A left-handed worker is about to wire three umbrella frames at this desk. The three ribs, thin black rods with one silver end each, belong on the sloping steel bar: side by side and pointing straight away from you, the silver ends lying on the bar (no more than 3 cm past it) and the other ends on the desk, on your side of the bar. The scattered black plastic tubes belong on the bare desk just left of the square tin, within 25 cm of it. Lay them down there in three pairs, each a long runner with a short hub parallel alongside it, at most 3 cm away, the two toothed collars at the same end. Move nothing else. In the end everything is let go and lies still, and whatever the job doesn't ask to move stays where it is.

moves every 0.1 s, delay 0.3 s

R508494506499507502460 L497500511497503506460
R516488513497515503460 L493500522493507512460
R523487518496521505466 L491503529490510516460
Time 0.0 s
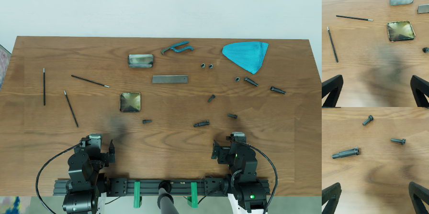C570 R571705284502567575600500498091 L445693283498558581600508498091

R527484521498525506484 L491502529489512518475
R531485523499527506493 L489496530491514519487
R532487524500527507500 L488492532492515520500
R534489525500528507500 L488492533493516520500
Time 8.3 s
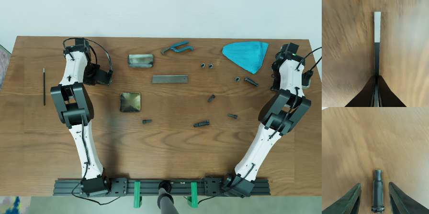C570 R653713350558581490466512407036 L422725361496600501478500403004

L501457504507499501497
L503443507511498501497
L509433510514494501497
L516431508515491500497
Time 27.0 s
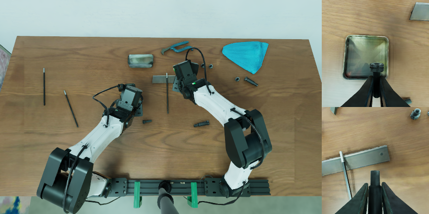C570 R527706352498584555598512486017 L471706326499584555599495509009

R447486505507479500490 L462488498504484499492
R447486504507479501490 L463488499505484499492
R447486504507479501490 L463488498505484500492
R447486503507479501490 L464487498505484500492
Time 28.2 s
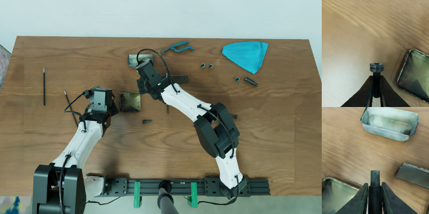C570 R482706354469578554591508540017 L441706322477583551587494549009

R447488497507481500490 L465494497503484501492
R447490497507481501490 L465499497502484501492
R448492497507481501490 L465503497501484501492
R464491497506486501490 L474501499502488501492
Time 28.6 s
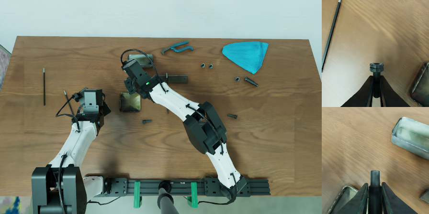C570 R467707355460576552583506555017 L432706321470583548579493561009

R468494496505487500490 L477502500502489501492
R469494496505488501490 L479503500501490501492
R467493498506488502490 L478506498500490501492
R474494495504490501490 L482501499501492501492
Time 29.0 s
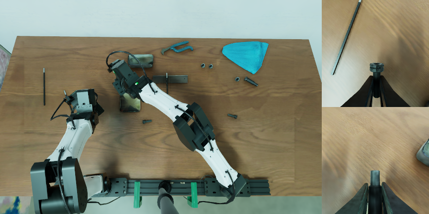C570 R456709355455575549575503566017 L425709320466583544572493569009

R479496494503491500490 L485500500501494501492
R482496496503492501490 L487500500501494501492
R482495497504493502490 L488501501501495501492
R484496496503494501490 L489500501501495502492
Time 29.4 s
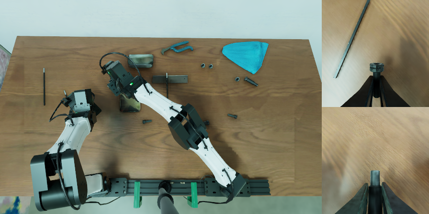C570 R450711356452574547571501571017 L421712319464584539568495573009

R483495495503494501490 L489500501501495502492
R483493495503494502490 L489500500501495502492
R484493495503494502490 L488500501501495501492
R485494495502494502490 L488499500501495501492
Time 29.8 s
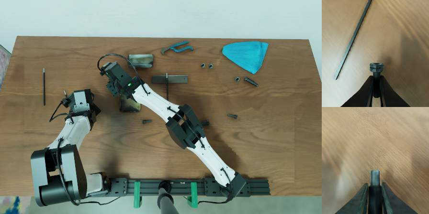C570 R447714356451574546569500573017 L420715319463585537567496574009

R487492496502495502490 L490497500502495501492
R489490495502495502490 L491494502503496502492
R490488495503496502490 L492494502503496502492
R490487495503496502490 L492494500502496502492
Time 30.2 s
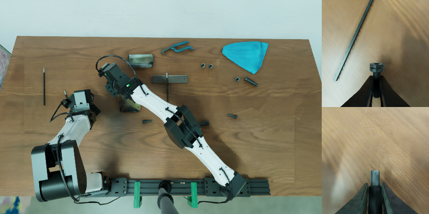C570 R446716356450574545567500574017 L419717319463586536566497575009

R490487495503496502490 L492495500502496501492
R491487495503496502490 L493495500502497501492
R492488497502497502490 L495495501
R494489498502498501490 L497495502
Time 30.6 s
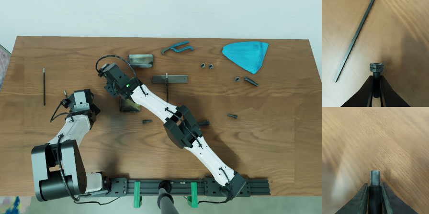C570 R445716356450574545567500575017 L418716319462585536565497576009

R497489500 L498496502
R498490502 L499496502
R499492502 L500496502
R500492501 L500496502
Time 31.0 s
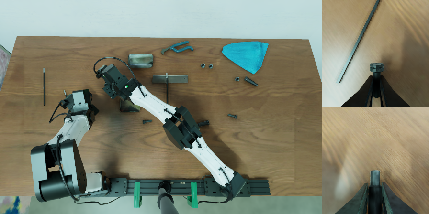C570 R443715354448573545564499577017 L417716318461585535563497577009

R501496500 L500497502
R501498500 L500498501
R501498500
R501497500
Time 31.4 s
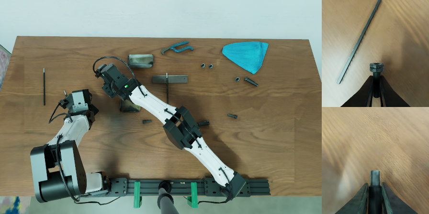C570 R443714355447572545564499577017 L417716319461585536563496577009

R501497500
R501497500
R501497500
R501497500
R501498500
R501498500
R500498500
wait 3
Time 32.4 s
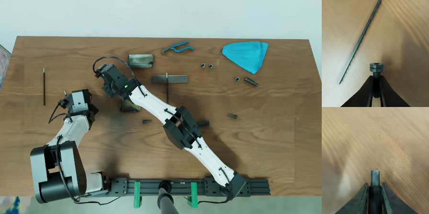C570 R443714355447572545564499577017 L417715319460584536563496577009

R500506500499500500490 L500507500498500500492
R500513499 L500513500497500500492
R501517500498500499490 L500517499496500499492
R501517500 L501518497494500499492
R500518500 L501517497494500499492
R500520500 L501516498495500499492
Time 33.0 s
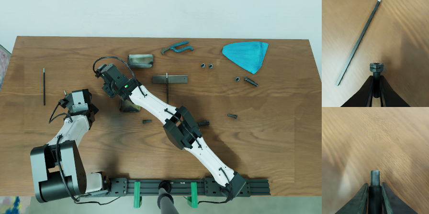C570 R443714354448572545564499577017 L417717320460584537563496577009

R500524500 L500516499496500500492
R501527500498500498490 L500515500497500500492
R502528499497500497490 L500512499497500500492
R502530499497500497490 L501513497496500500492
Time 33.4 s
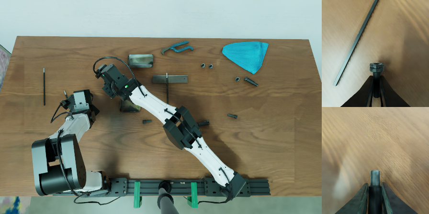C570 R443714355447572545564499577017 L417720319461586534563498577009

R502532499497500497490 L501513497496500500492
R502532499497500497490 L501513497496500500492
R502532499497500497490 L501510497496500500492
R502532499497500497490 L501509497497500500492
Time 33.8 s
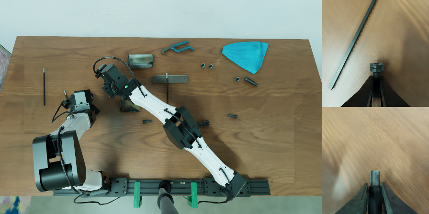C570 R443714355447572545564499577017 L417722319461586533563499577009

R502532499497500497490 L501508498
R502530499497500497490 L501508497497500500492
R501522500 L501508497497500500492
R499507501 L501506498
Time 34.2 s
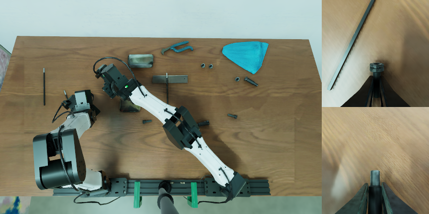C570 R443717355448573545564499577017 L417722319461586533563499577009

R498497502 L500503499
R499497502
R500498501
hold
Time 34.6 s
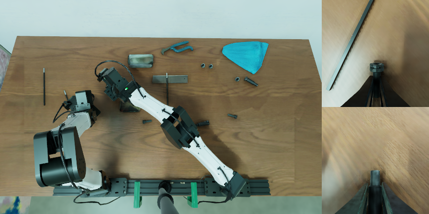C570 R443722354449575543564499577017 L417724318461587531563501578009

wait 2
R500500500500500500514 L500500501500500500518
R501500500500500500514 L500500501500500500518
R501500500500500500512 L500500501500500500513
hold
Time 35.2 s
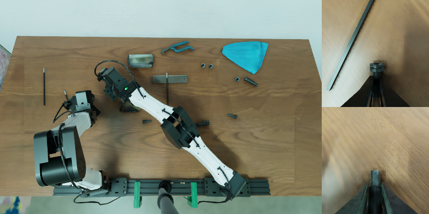C570 R443722354449574544564499577018 L417724318461587531563501578012

hold
hold
R500496500 L500496500
R500492500 L501491500502500500500
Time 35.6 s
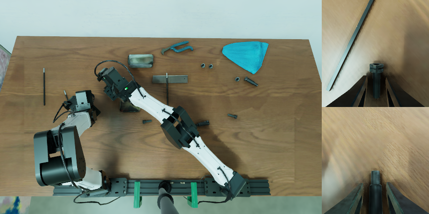C570 R443722354449574543564499577030 L417724319461587530563501578025

R500484500501500501500 L501482500504500500500
R499474501502500503500 L500474501506500501500
R500460500503499503500 L498461504509500501500
R502448498504498504500 L497455505510501502500
R509440491505493502500 L489455511509503502500
R515438485506489501500 L480457517507504502500
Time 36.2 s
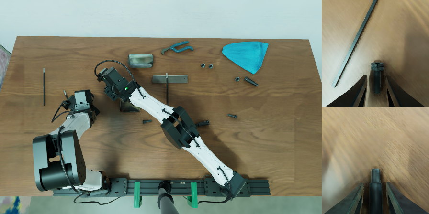C570 R443723354450575542564500577030 L417719318460586532563500578025

R521446480506485499500 L473467520502507501500
R526457479505482497500 L471474522499510501500
R529469477504481496500 L470484525496513500500
R530476475504480496500 L470495524493515499500
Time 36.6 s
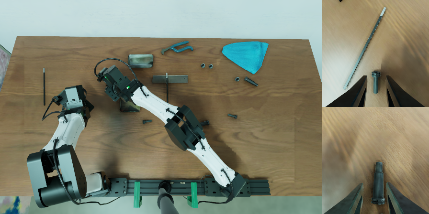C570 R448712348447576539557498582030 L411707322458583538563496578025

R529479472504479496500 L470500524493517499500
R528478472504478497500 L470500524493518499500
R527477472505478499500 L471499525494519499500
R529478472504478499500 L470499526495520499500
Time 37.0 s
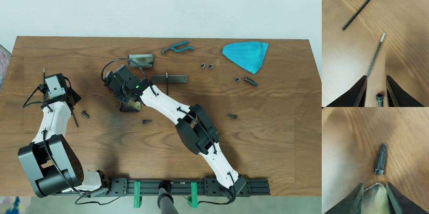C570 R458709340447580529541495591030 L399703330461584537569500573025

R529480471504479500500 L470499526496521498500
R529481471504479501500 L470499525496521498500
R530483470503479501500 L470499526497522499500
R529485470503479502500 L470499527498522499500
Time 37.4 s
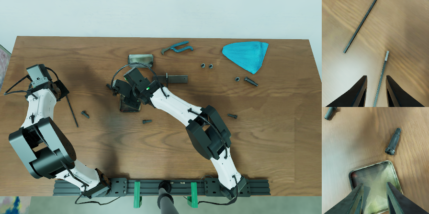C570 R468708332445582519522493597030 L386703338467587536578504562025

R529489469502480502500 L470501527499522499500
R528493469501480503500 L471503526499522498500
R519492478502485503500 L483503518500518498500
R516495481501487503500 L485504516501517499500
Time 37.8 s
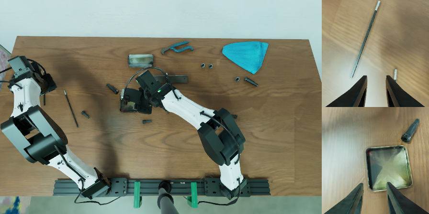C570 R478707323444582508503492600030 L374704347474589537587506548025

R515497481501489503500 L487505515501516498500
R516498481500490503500 L484506516501515498500
R511495487501492503500 L489506510501511498500
R507495491501494503500 L493507508501510498500
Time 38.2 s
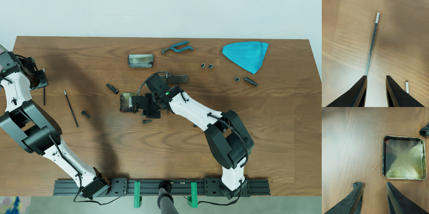C570 R485710317443582500490494599030 L367705352480590539593506535025

R505496492501495503500 L496507507501509498500
R505498493500496503500 L496508507501508498500
R504497495500497503500 L497509505501507497500
R503497496500498503500 L497508504501506497500
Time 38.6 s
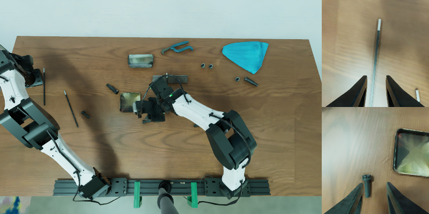C570 R488713313444582495484495599030 L363708355483590539596506528025

R504499495500498502500 L497507504501506497500
R504501494 L497506504501505497500
R504501495 L497507504501505497500
R503499496 L499505502502505497500
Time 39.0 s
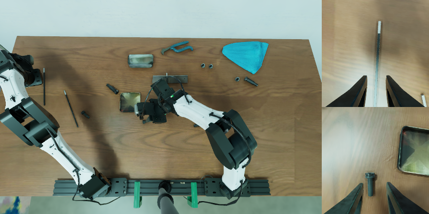C570 R489714312443582494482495598030 L361710357485591539597506524025

R503497497 L500503501502504498500
R502496498 L501501500502503498500
R502496498 L502501500502503498500
R501495498 L502501501502503498500
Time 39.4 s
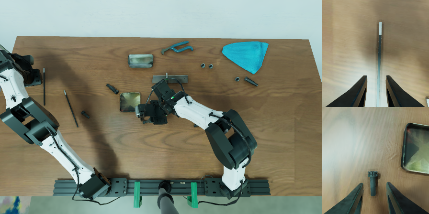C570 R489716312443582493482495598030 L360712357486591539597505522025

R501495498 L502501500502503497500
R501495499 L502501500501502498500
R500494499 L501502499
R500494500 L502502500
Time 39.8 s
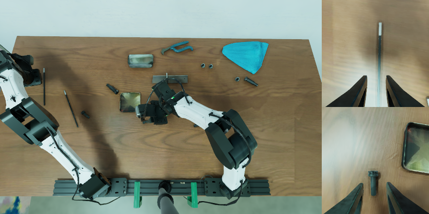C570 R490716311443582493482496598030 L360712358487591540598504521025

R499494501 L502502500
R499497501 L501502499
L501502499
L501502499
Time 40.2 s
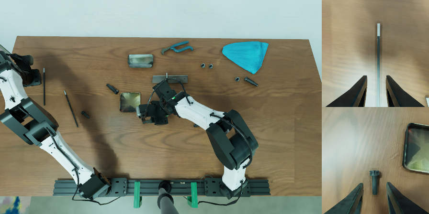C570 R490715311442581493481495598030 L360712358489590541598503520025

L501502499
R500508500499499499500 L501502499
R499514500 L501502499
R499519500498499499500 L500502499
R500521499496499498500 L501502499
R502525496495500496500 L501502499
R502525497495500496500
